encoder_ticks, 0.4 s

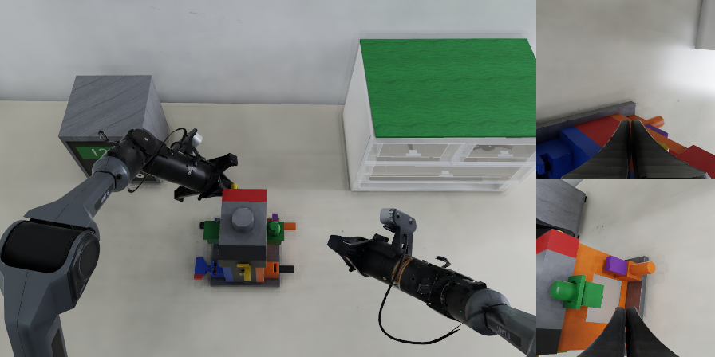R joints 10 89 -25 -58 -41 88, 304 -119 129, 56 66 -50, 11 -66 -75, 0. L joints -10 123 -87 -52 58 12, 426 83 102, 8 -67 -73, 12 -72 68, 0. Camera 4 4 865, 51 0 -86, 1 -100 0
2164,3064,1765,1389,1586,3044,0,1932,3453,1060,1458,2703,2187,0

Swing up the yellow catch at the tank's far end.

2164,3064,1765,1389,1586,3044,0,1930,3445,1063,1458,2689,2185,0
